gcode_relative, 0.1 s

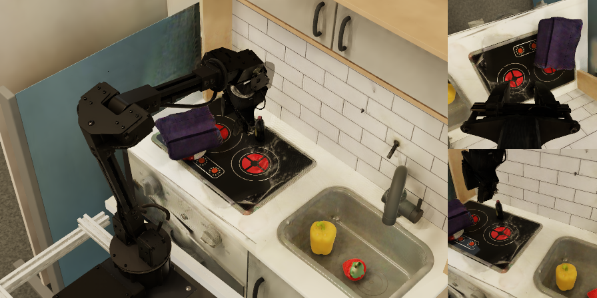R 258 44 230, 10 26 -96, 29 92 28, 32. Camera -429 -626 1103, 50 51 -70, 71 -70 0

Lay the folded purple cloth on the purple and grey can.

G91 G1 X0.6 Y0.0 Z1.2 A0.0 B0.0 C0.0 S33.6
